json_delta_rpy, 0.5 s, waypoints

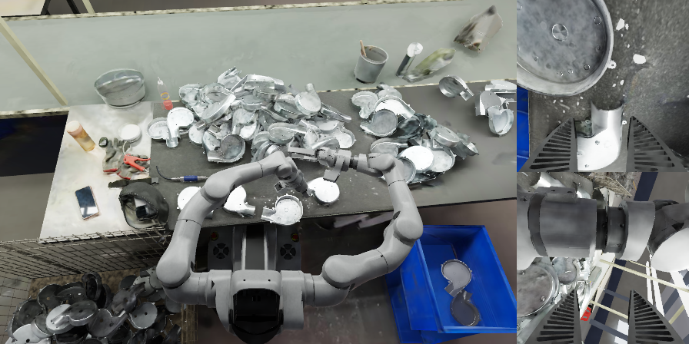R 576 -148 302, 28 93 -21, -24 28 93, 78. L 525 -232 49, 17 -38 -91, 91 42 -1, 80. Camera -107 13 1402, 47 -1 -88, 2 -100 2

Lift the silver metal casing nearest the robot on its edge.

{"right": {"position": {"x": -29.3, "y": 44.4, "z": 23.5}, "rotation": {"roll": -3.5, "pitch": -6.1, "yaw": 8.3}, "grip": 0.67}, "left": {"position": {"x": -96.8, "y": 53.0, "z": 43.6}, "rotation": {"roll": 2.9, "pitch": 1.1, "yaw": -2.3}, "grip": 0.68}}
